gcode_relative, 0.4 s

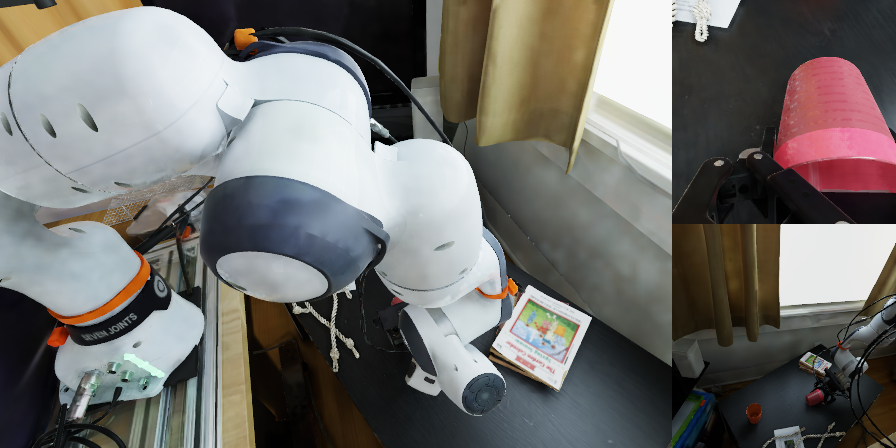R 450 35 29, 0 78 -63, 100 1 1, 75. Camera 289 -358 771, 8 73 -68, 95 -27 -18

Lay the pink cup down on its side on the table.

G91 G1 X0.0 Y-0.2 Z-5.9 A0.0 B0.0 C0.0 S35.0
